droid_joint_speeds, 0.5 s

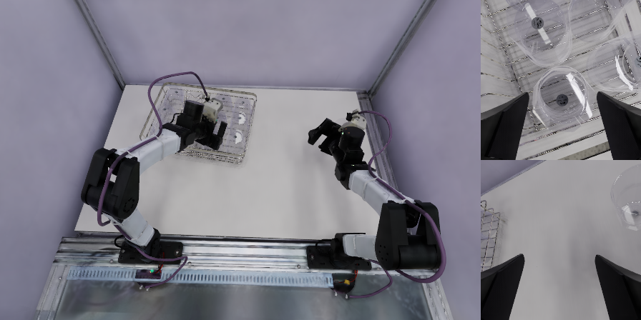R joints 2 75 34 18 0 27, 388 -268 141, 92 5 -38, -12 -90 -42, 89. L joints -21 96 63 -10 5 6, 403 133 107, 64 -35 -68, -48 -88 -1, 82. Camera -150 14 889, 50 1 -87, 3 -100 1

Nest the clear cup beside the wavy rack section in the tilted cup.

[0.01, -0.01, 0.01, -0.01, 0.00, 0.02, 0.00, 0.00, 0.00, -0.01, 0.00, -0.01, 0.00, 0.44]
